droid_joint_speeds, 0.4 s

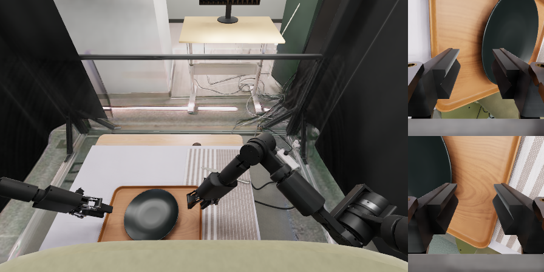R joints -58 95 51 -78 36 89 35, 415 30 85, -1 44 -90, 15 -89 -43, 39. L joints -87 -29 119 -114 -82 53 -29, 392 363 85, 8 -60 -80, 11 -79 60, 35. Torso joints 53. Base. Camera 120 0 786, 67 0 -74, 0 -100 0

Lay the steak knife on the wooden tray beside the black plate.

[0.51, -0.10, -0.08, 0.49, 0.20, 0.25, -1.03, 0.37, 0.04, 0.16, -0.14, 0.11, -0.33, 0.06, 0.25, 0.46, 0.000, 0.000, 0.000, 0.000]
